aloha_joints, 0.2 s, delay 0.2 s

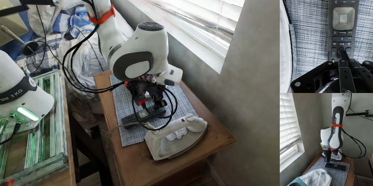R joints -25 38 3 -136 -26 174 4, 434 -143 41, -1 0 -100, 1 100 0, 0. Camera 280 -492 557, 17 65 -74, 91 -40 -14
[-0.441, 0.667, 0.045, -2.379, -0.456, 3.033, 0.076, 0.00]

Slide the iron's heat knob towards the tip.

[0.026, 0.527, -0.333, -2.457, -0.638, 2.985, 0.395, 0.00]
